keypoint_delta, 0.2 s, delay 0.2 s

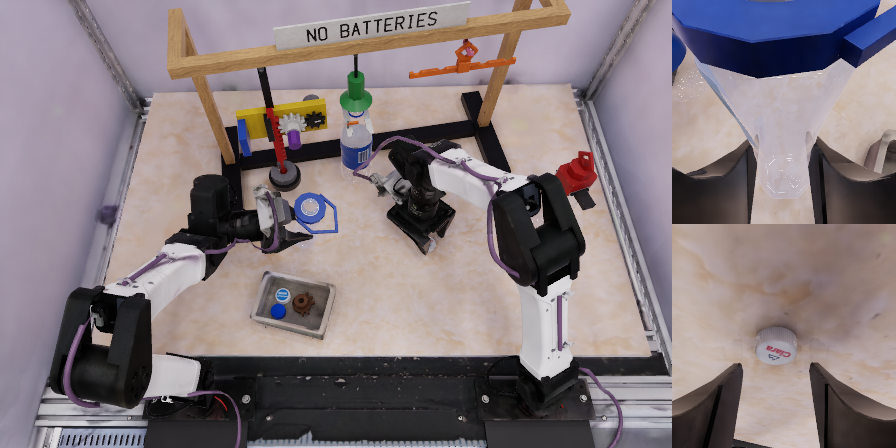R 164 930 478, 0 100 1, 71 0 71, 49. L -89 811 449, 95 24 22, 17 22 -96, 34. Camera 960, -3 87 49, 100 4 0

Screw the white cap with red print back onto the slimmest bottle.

R501512498503500503497500497 L500500500494493532506508467
